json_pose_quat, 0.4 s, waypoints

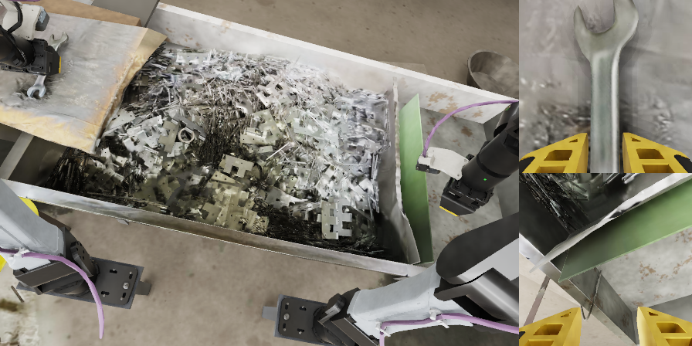R 276 -441 263, -9 -20 -98, 89 -46 1, 33. L 404 463 202, 51 4 -86, 13 -99 3, 18. Camera 0 5 752, 43 -8 -90, 17 -97 17
{"right": {"position": [0.276, -0.441, 0.263], "rotation": [0.060, 0.849, 0.516, -0.092], "gripper": 0.033}, "left": {"position": [0.404, 0.463, 0.202], "rotation": [0.005, -0.961, -0.065, -0.267], "gripper": 0.018}}

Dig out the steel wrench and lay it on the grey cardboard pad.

{"right": {"rotation": [0.060, 0.849, 0.516, -0.091], "gripper": 0.034}, "left": {"position": [0.402, 0.460, 0.202], "rotation": [0.000, -0.964, -0.064, -0.260], "gripper": 0.000}}
